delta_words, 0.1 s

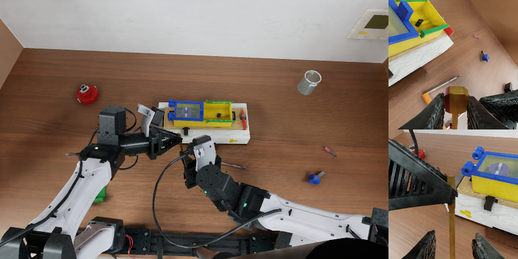R -2 655 255, -49 40 78, 87 19 46, 29. L -39 646 298, 90 35 28, 44 -63 -64, 18. Camera 836, 2 89 45, 100 -2 0

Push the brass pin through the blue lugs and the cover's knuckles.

R left 8 down 11 away 8 ccw 1 tipright 1 open 1 L right 0 close 17
